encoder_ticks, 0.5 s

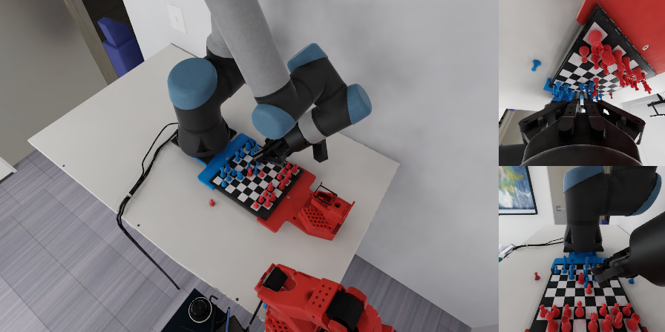R joints -181 -86 143 -108 -114 -26, 180 30 66, -59 -39 -71, 55 -83 0, 7. Camera 434 -363 720, -33 44 -83, 81 58 -1
-15,1070,3674,819,753,1749,7

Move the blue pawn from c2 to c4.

-15,1088,3668,806,753,1748,0
